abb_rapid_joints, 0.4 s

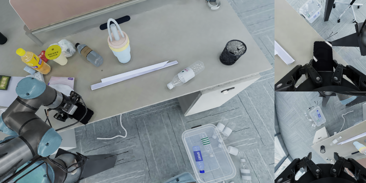R joints 45 -128 109 -94 -70 -41, 371 -358 434, 50 -1 -87, -1 100 -2, 88. L joints 73 -110 151 -130 -91 -94, 279 356 44, -1 -2 -100, -97 22 0, 78. Camera 215 -89 788, 30 21 -93, 28 -95 -13
T_ROB_R: MoveAbsJ [45.4,-127.6,109.3,-94.4,-70.5,-41.1], vmax, fine, tool0;
T_ROB_R: g_MoveTo 87.6;
T_ROB_L: MoveAbsJ [73.4,-109.8,150.5,-130.5,-90.9,-93.6], vmax, fine, tool0;
T_ROB_L: g_MoveTo 77.8;

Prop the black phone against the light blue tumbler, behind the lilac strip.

T_ROB_L: MoveAbsJ [55.0,-119.4,150.2,-117.4,-75.9,-103.9], vmax, fine, tool0;
T_ROB_L: g_MoveTo 37.6;
